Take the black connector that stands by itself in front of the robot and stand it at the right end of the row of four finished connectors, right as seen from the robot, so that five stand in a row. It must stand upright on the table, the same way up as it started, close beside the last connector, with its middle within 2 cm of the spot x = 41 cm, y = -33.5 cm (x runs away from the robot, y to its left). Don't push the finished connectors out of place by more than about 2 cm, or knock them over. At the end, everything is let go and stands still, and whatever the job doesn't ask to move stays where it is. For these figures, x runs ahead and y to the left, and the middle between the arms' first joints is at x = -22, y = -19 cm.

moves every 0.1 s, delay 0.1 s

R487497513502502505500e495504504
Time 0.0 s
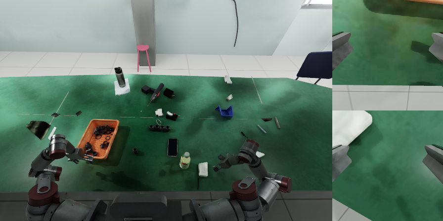C551 R595766348495596528576485563082e642724313 L363765346500600502600500502083e325718318

R457489543505505516500e480513514
R431479575508509525500e464520526
R423473589508512528500e453522530
R435476579507511524500e454518526
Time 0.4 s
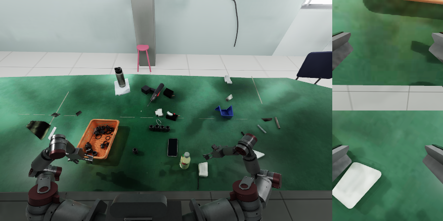C551 R571758376471587540586505550082e633728319 L363765346500600502600500502083e325718318

R456485549504506515500e467512516
R480495516501501506500e485505507
R494500501
R499502498
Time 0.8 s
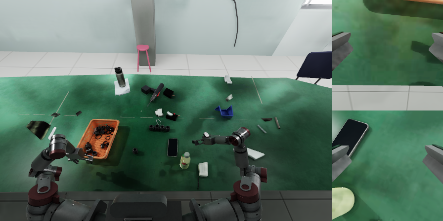C551 R560754389463581545588515546082e622732325 L363765346500600502600500502083e325718318

R499502498
R499501498
R499501498
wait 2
R492502501500499500500e495501502
R471506507500496503500e484505506
R443511512500491506500e469511510
R417514513500488507500e454513513
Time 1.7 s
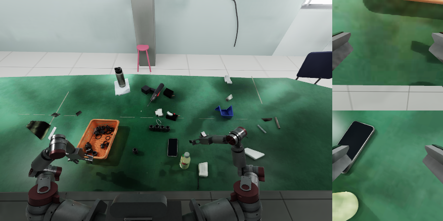C551 R548757392457579543584518552082e615734326 L363765346500600502600500502083e325718318

R396518509501485507500e442512513
R380520502503482505500e433511510
R373521491505481503500e427507506
R372521479507480501500e427503500
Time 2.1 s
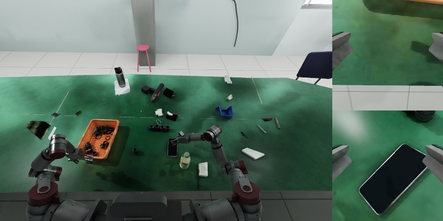C551 R502766394442574534567520571082e591738329 L363765346500600502600500502083e325718318

R380519470510480499500e431499495
R393516463511481497500e438496490
R412511464511484497500e448494489
R436508469509488498500e462495489
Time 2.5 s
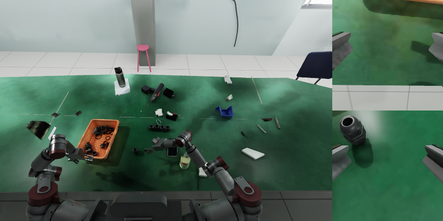C551 R458773380436571529546506589082e567738327 L363765346500600502600500502083e325718318

R461503478506492499500e478497492
R485500491502497500500e491498497
R497500498
hold
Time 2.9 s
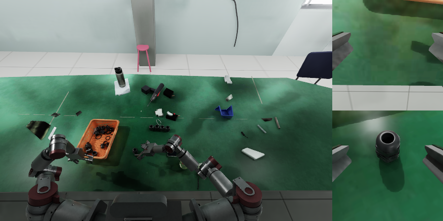C551 R448774375435570528540501592082e559737324 L363765346500600502600500502083e325718318

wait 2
R496504502
R493509504500499499500
R493508502
R493507502
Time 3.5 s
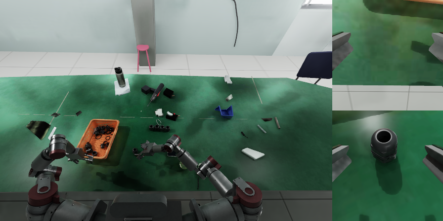C551 R447777377436571528540500592082e557736324 L363765346500600502600500502083e325718318

R491509503
R493507502e491501493
R493506502e491501493
R492509502
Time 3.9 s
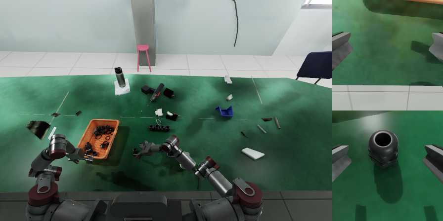C551 R443780378435571528539500592082e554736323 L363765346500600502600500502083e325718318

R493509501
R493507502
R494507502
R494506502
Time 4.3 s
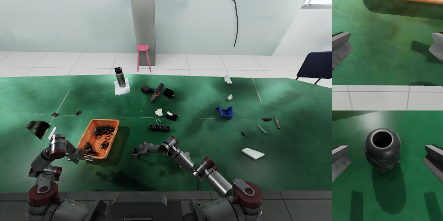C551 R441784379436571528540500592082e552735322 L363765346500600502600500502083e325718318

R495504501
R497501500500500500460
R499500499500500500460
R500500499500500500460
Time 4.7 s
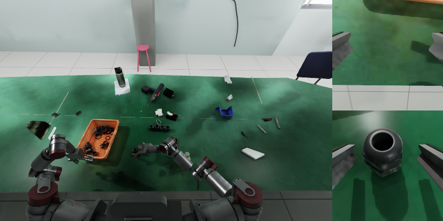C551 R440785380436571528540500592053e551734322 L363765346500600502600500502083e325718318

R500500500500500500460
R500500500500500500461
R500500500500500500461
R500500500500500500461
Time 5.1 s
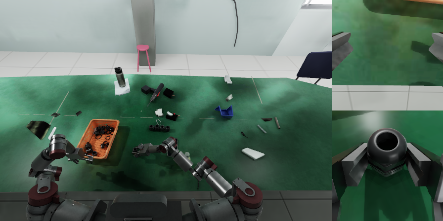C551 R440785380436571528540500592041e551734322 L363765346500600502600500502083e325718318

R500494500
R500488500
R500488500
R500488501
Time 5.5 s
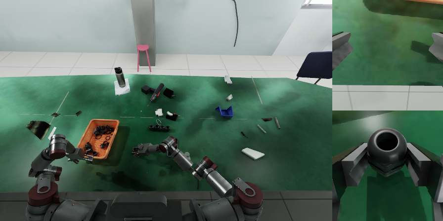C551 R440782379435571528539500592041e551733322 L363765346500600502600500502083e325718318

R500486501
R500488501e496498498
R500495501e497500497
hold
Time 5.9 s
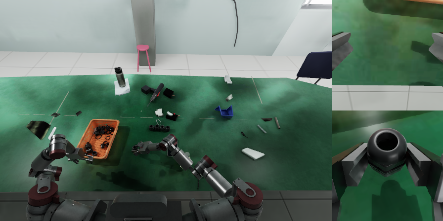C551 R440777380435571528540500592041e550732323 L363765346500600502600500502083e325718318

hold
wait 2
R513498512500502500490e507502503
R551495545498509501490e525507510
R600492581497517502490e547511516
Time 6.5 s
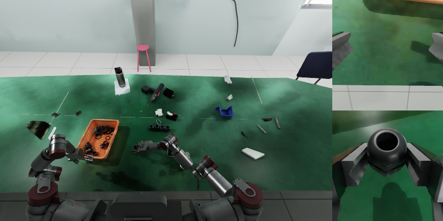C551 R448775387436571530544501590041e555733324 L363765346500600502600500502083e325718318

R643490598498523501490e563513517
R594495559500515500490e541507509
R601492551501515499490e542505506
R624487552501517498490e550504505
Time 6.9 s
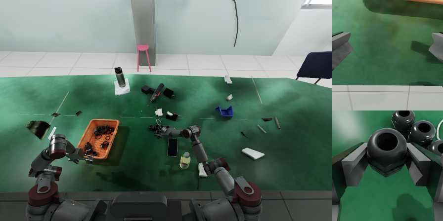C551 R492771417444571544564503577040e573737329 L363765346500600502600500502083e325718318

R605489541502514498490e541502503
R545496515501506499490e518501500
R510500502
hold
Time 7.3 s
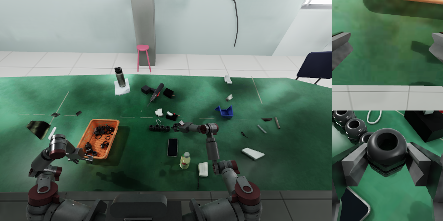C551 R520768428452571553574500567040e584737330 L363765346500600502600500502083e325718318

hold
hold
R498506501
R497512502
R497512501
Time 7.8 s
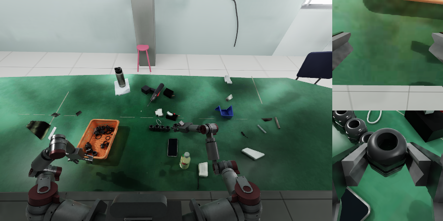C551 R520770429452570553574500567040e584738330 L363765346500600502600500502083e325718318

R497512501
R496513501
R497511500
R497511501
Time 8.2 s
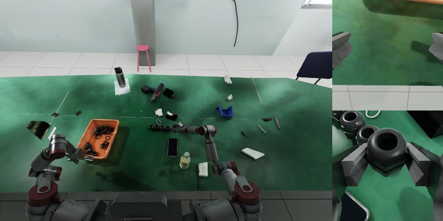C551 R518775429453571553574500567040e583739329 L363765346500600502600500502083e325718318

R496513502
R496512500
R497511500
R496513501
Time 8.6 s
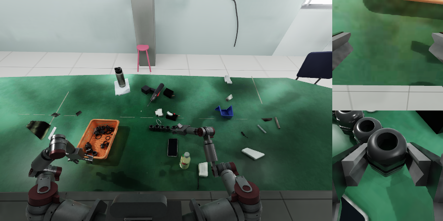C551 R517780430453571553574500567040e582740328 L363765346500600502600500502083e325718318

R496512501
R498508500
R499505500
R500502500500500500523
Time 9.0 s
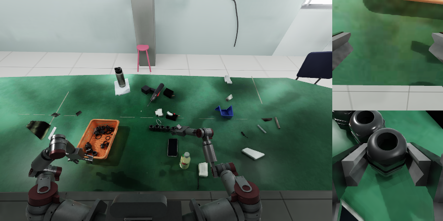C551 R516784430453571553574500567040e582741327 L363765346500600502600500502083e325718318

R500501500500500500523
R500500500500499500520
R500500500500499500506
hold
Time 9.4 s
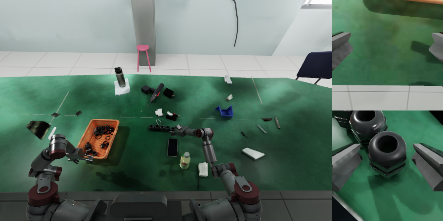C551 R516784430452571552573500568061e582741327 L363765346500600502600500502083e325718318

hold
hold
R502495498500500500521
R503489496500500500521
R503491497501500500514
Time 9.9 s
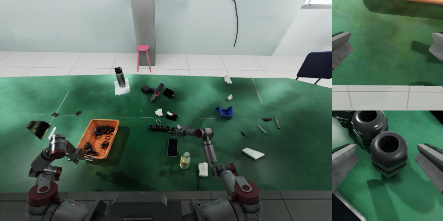C551 R516782429452571552573500568079e582741327 L363765346500600502600500502083e325718318

R503491497
R504490495
R504492497
R504492497e497499500
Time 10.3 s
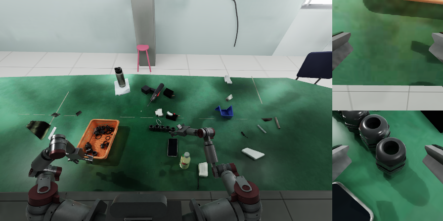C551 R517779427452570552573499568081e583741327 L363765346500600502600500502083e325718318

R504489496e497499500
R502492496
R503491497
R504489496
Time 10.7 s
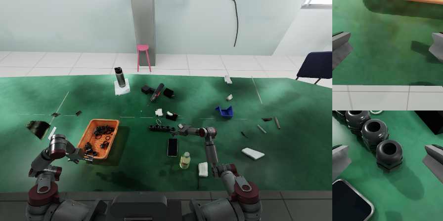C551 R518775425452570552573500568081e583741326 L363765346500600502600500502083e325718318

R503491497
R503491497
R504489496
R503492498
